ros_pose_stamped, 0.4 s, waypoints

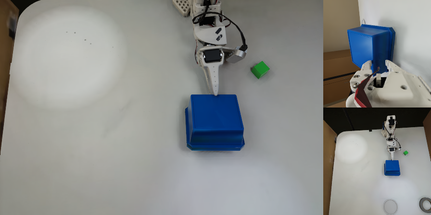R 249 6 51, 93 2 -36, -36 3 -93, 23. Camera 474 -108 610, -33 0 -94, 8 100 -3
pose: {position: {x: 0.2493, y: 0.0061, z: 0.0505}, orientation: {x: -0.577, y: 0.587, z: -0.389, w: 0.414}}
gripper: {position: 0.0234}

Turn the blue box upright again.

pose: {position: {x: 0.2424, y: 0.0080, z: 0.0590}, orientation: {x: -0.608, y: 0.630, z: -0.325, w: 0.357}}
gripper: {position: 0.0175}
